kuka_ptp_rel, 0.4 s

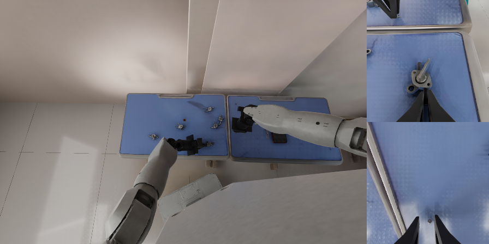R joints -1 -50 46 80 -116 -25 -44, 321 -368 18, -3 6 -100, -56 -83 -4, 17. L joints 19 3 -61 -34 -8 -36 48, 325 -170 6, -30 -84 -45, -92 38 -9, 5. Torso joints -47. Base. Head -26 70. Camera 180 29 975, 31 -15 -94, -43 -90 0

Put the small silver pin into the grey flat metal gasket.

R: PTP_REL {A1 -1.10, A2 0.17, A3 1.76, A4 -0.25, A5 -0.58, A6 0.24, A7 -0.03}
R: GRIP(17.0)
L: GRIP(2.9)
